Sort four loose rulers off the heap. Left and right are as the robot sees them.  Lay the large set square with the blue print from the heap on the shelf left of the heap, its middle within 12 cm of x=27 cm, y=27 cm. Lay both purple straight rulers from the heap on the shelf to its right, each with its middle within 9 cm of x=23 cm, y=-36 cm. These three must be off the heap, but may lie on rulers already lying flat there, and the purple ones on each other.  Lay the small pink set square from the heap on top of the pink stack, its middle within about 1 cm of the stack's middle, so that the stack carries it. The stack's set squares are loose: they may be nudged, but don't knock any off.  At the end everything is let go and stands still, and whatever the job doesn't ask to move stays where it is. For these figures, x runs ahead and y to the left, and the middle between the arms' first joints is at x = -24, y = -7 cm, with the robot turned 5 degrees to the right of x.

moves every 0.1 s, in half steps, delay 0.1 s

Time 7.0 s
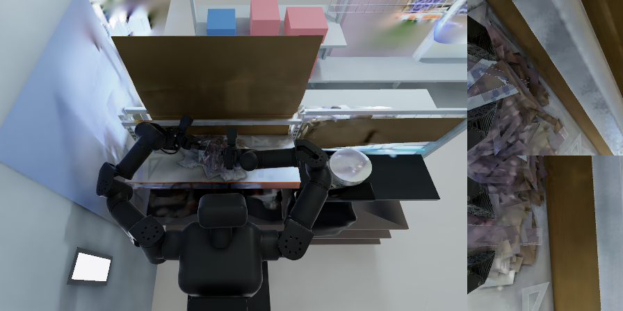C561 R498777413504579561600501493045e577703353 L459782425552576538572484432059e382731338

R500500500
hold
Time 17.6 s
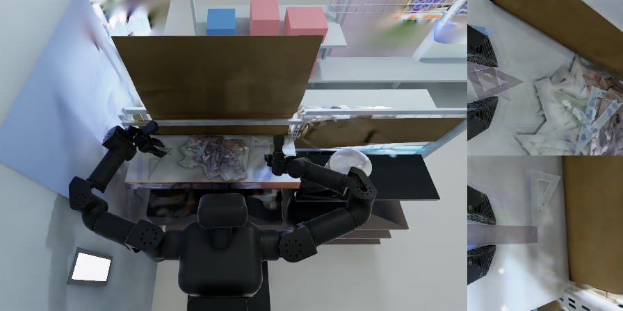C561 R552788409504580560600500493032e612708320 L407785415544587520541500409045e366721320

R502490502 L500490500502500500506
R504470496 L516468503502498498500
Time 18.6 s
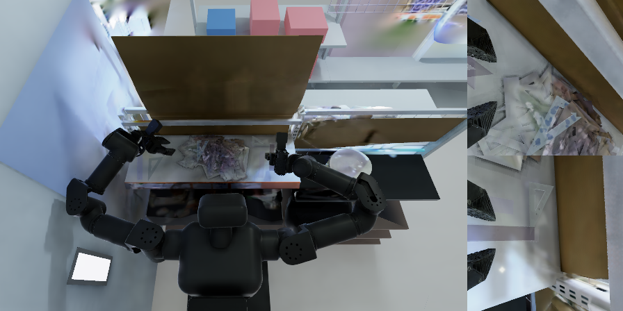C561 R552774404504580560600501493039e615706313 L420778417547580538565498424054e365721317

R502494504 L536498500505470486500
R502496502 L536498500505468486500
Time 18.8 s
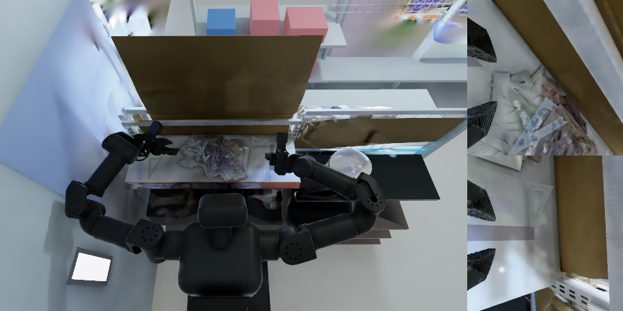C561 R552774404504580560600501493039e615706313 L424778417546576545573496432054e364722315

L538496502507468486500
L536498502507470486500e495524482
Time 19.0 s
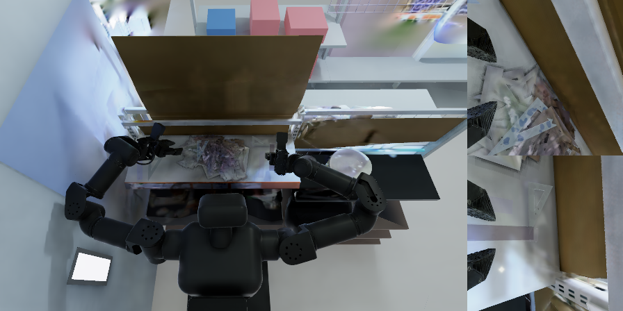C561 R552774404504580560600501493039e615706313 L428777418544573553581493442054e364723314

L538500502507470484500e497524484
L540502500507468482500
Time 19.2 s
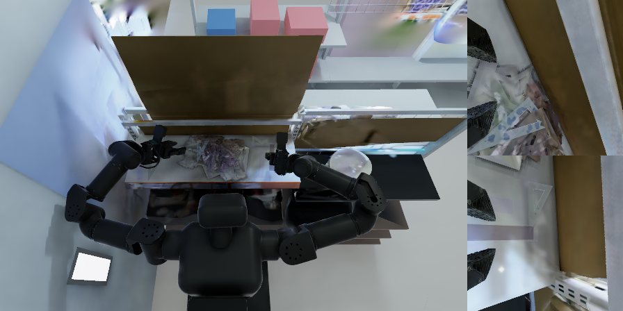C561 R552774404504580561600501493039e615706313 L431776419541569560587491451054e363725312

L538504498505470484500
L540502498505470486500
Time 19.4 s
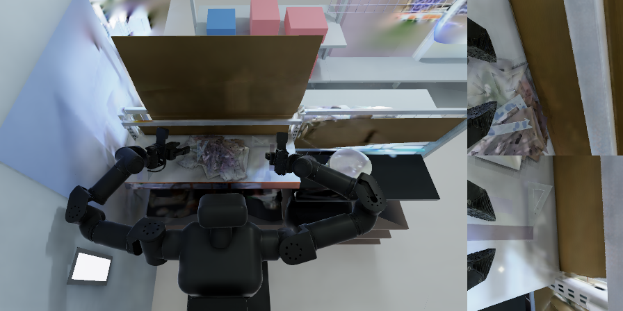C561 R552774404504579561600501493039e615706313 L435776419538565566591486462055e363727311

L540504498505468486500
L546508496505470484500
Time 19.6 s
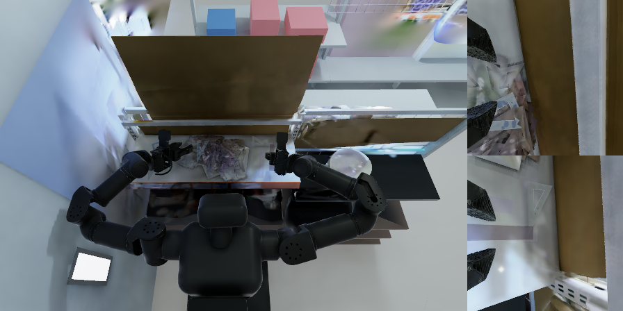C561 R552773404504579561600501493039e615706313 L438776420532561572595483473055e363729311

L546512496503484490500
L546514494
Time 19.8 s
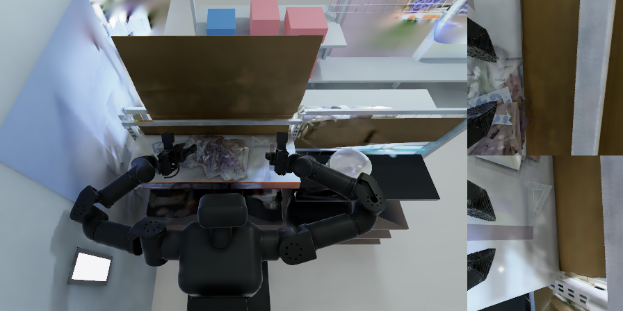C561 R552773404504579561600501493039e615706313 L443776420527559576596479482055e364732312

L534508500
L526504501
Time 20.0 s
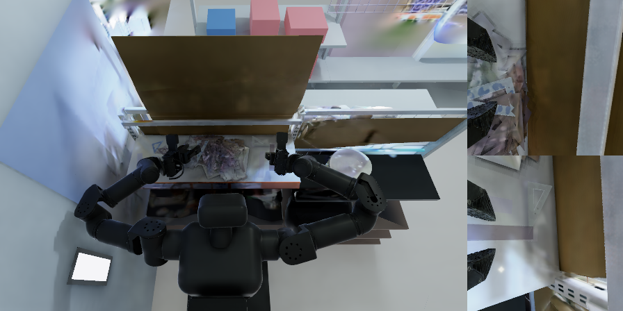C561 R552773404504579561600501493039e615706313 L447778420527558576596478482054e366735314

L520504501
L516502503
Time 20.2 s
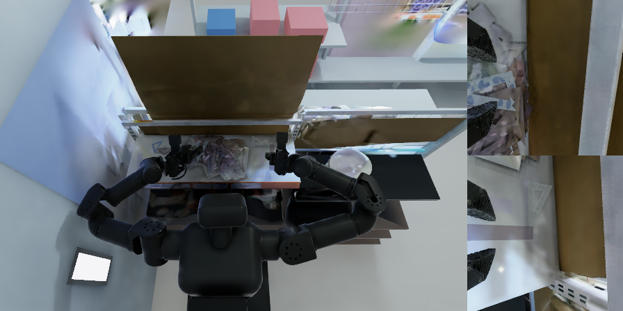C561 R552773404504579561600501493039e615706313 L450778420528559576596478482054e367736315

L514502503e510518507
L512502503e510518507
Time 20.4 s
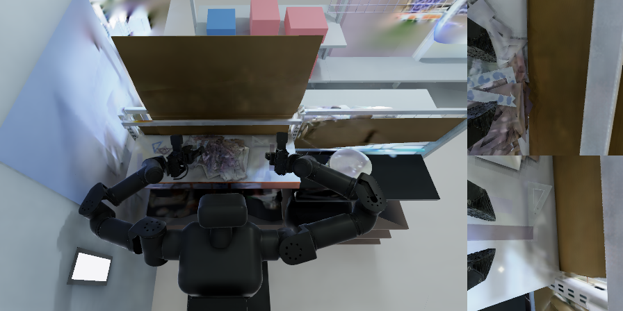C561 R552773404504579561600501493039e615706313 L451779420528558576596478482054e368737316

L512502501
L512502503
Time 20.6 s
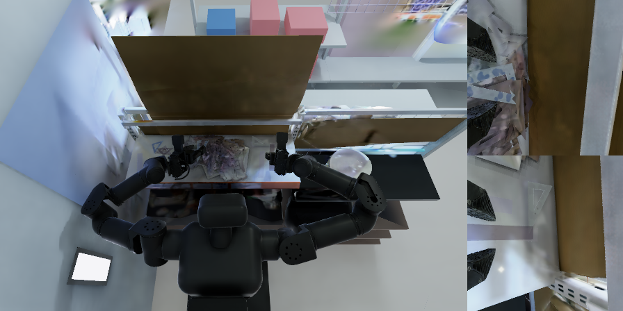C561 R552773404504579561600501493039e615706313 L453779420528558576596478482054e369739317

L508500502
hold
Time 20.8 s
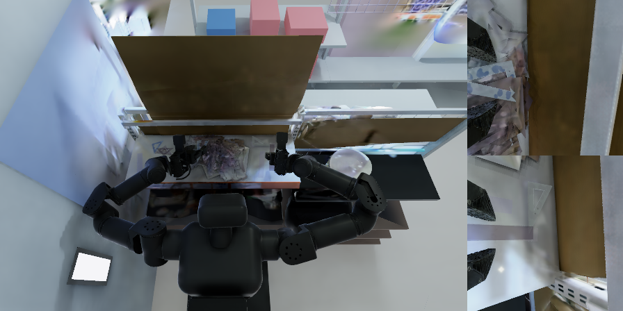C561 R552773404504579561600501493039e615706313 L454779420528558576596477482054e369740318

hold
hold
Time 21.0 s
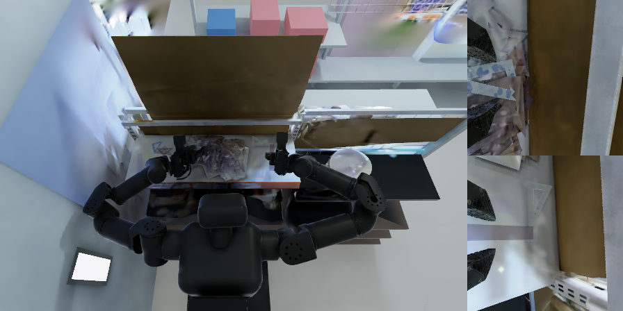C561 R552773404504579561600501493039e615706313 L454779420528558576596477482055e369740318

hold
L498506502
L500512502
L502514502
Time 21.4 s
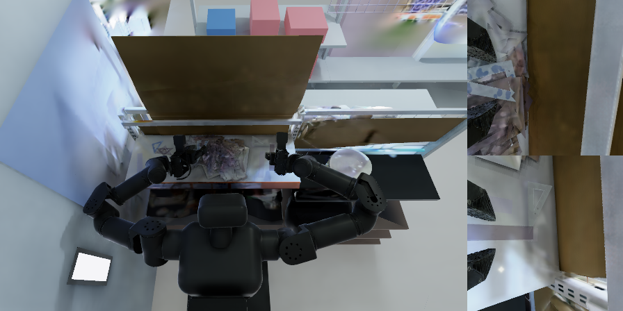C561 R552773404504579561600501493039e615706313 L454780420528558577596478482054e370740318

L502514502
L502514502
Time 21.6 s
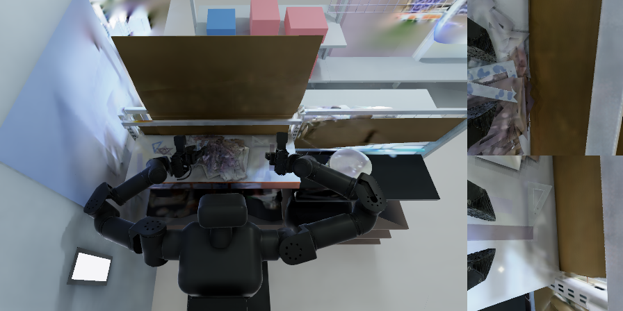C561 R552773404504579561600501493039e615706313 L454781420528558576596478482055e370741318

L502514500
L502512500
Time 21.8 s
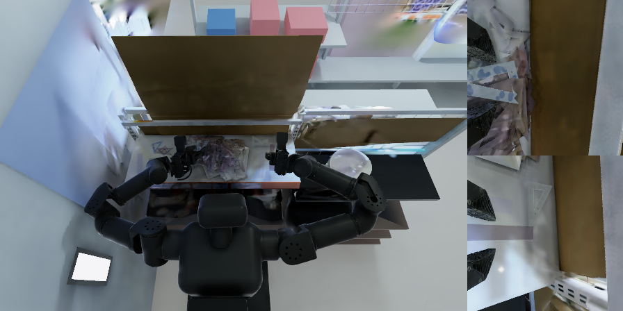C561 R552773404504579561600501493039e615706313 L454782421528558577596478482055e370741318

L502510500
L502508500
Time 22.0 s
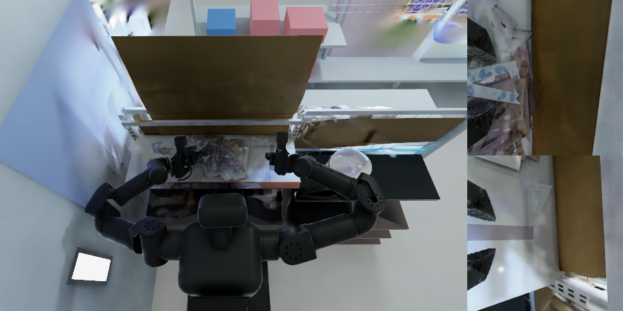C561 R552773404504579561600501493039e615706313 L454783421528558576596478482055e370742318

L502508500
L502508500
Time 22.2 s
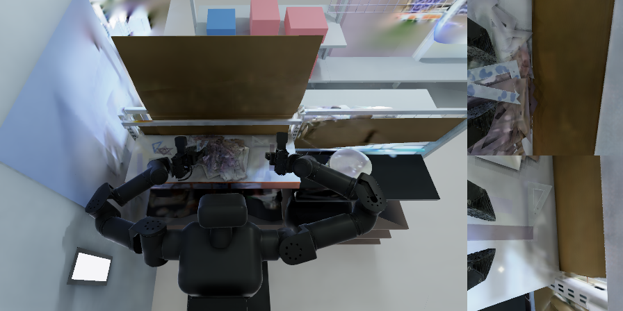C561 R552773404504579561600501493039e615706313 L455784421528558577596478482055e370742318

L502512498
L500500500
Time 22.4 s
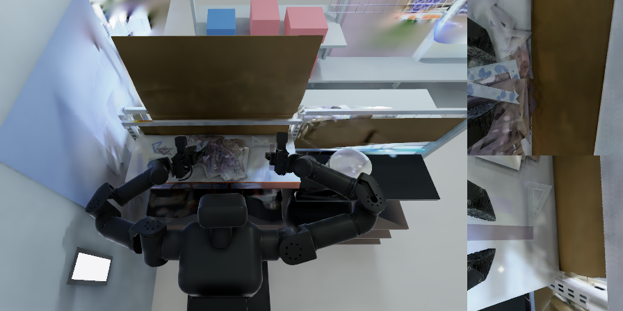C561 R552773404504579561600501493039e615706313 L455784421527558577596478482055e370742318

L500500500500500500500
hold
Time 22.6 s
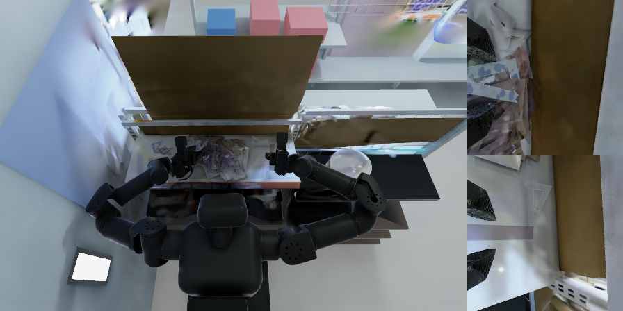C561 R552773404504579561600501493039e615706313 L455784421528558577596478483055e370742318

hold
hold
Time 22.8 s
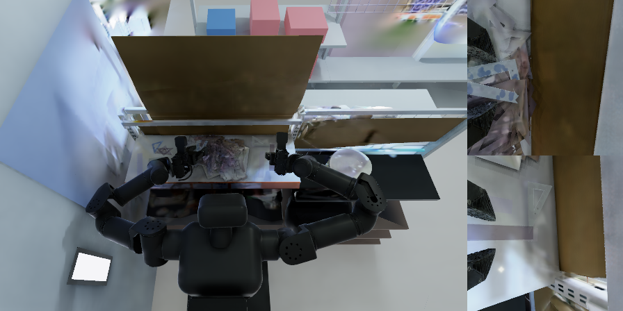C561 R552773404504579561600501493039e615706313 L455784422527558577596478482055e370742318

hold
L498500496500500500494
L496500494500500500494
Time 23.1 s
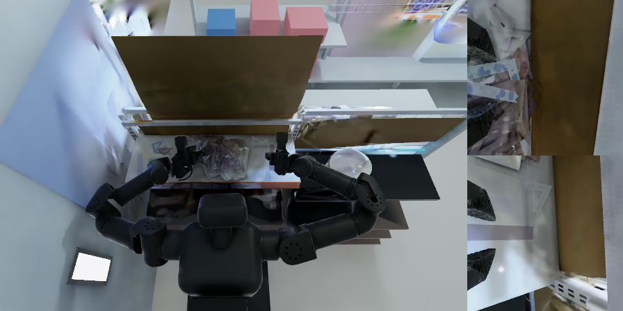C561 R552773404504579561600501493039e615706313 L455784421527557577596478482055e370742318

L496500496500500500488
L498500498500500500491
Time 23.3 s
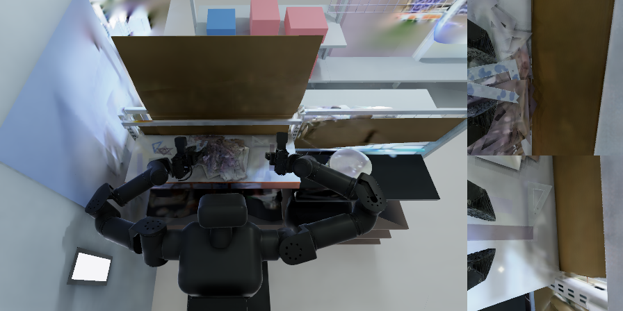C561 R552773404504579561600501493039e615706313 L454784421527557577596478482051e370742318

L500500498500500500493
L500500500500500500494
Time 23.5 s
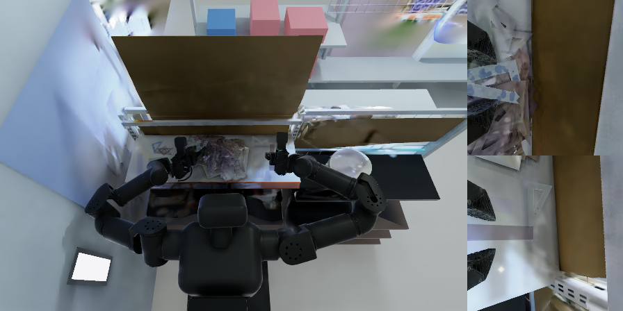C561 R552773404504579561600501493039e615706313 L454784421527557577596478482049e370742318

L500500500500500500494
L498496500500500500504
L498492500
L494478500
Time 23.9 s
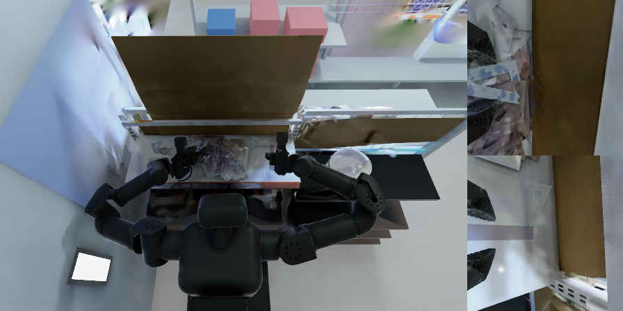C561 R552773404504579561600501493039e615706313 L454784421528558577596477482049e370742318

L492464500
L492468506
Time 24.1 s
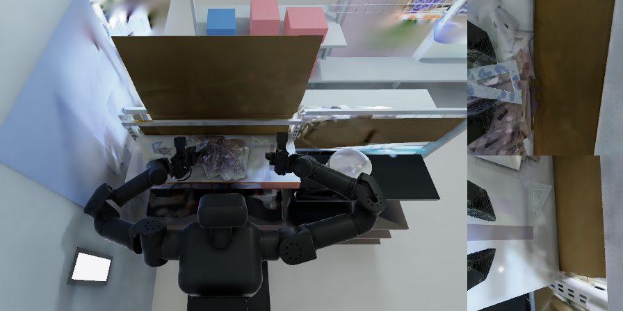C561 R552773404504579561600501493039e615706313 L454782420528558576596477482049e369741317

L496482506
L498492502
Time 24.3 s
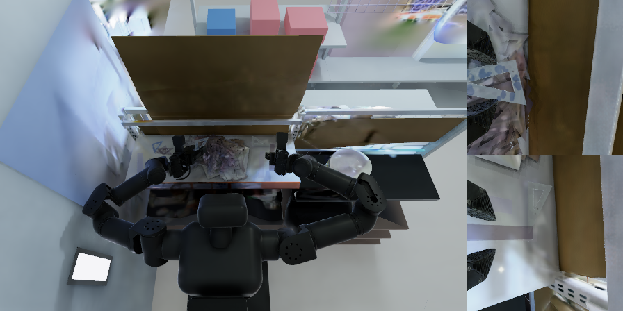C561 R552773404504579561600501493039e615706313 L453780420528558577596477482049e369740317

L500494502
L500494504
L500494504
L500494502
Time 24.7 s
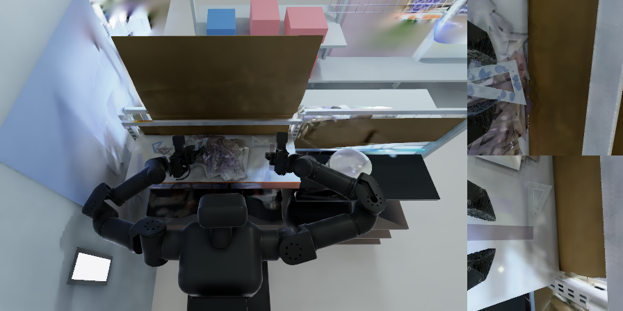C561 R552773404504579561600501493039e615706313 L453780420528558577596478482049e369740317

hold
hold
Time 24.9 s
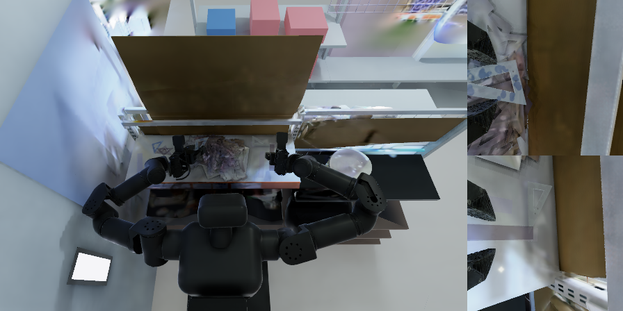C561 R552773404504579561600501493039e615706313 L453779420528558577596478482049e369740317

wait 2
L473496487
L447492473
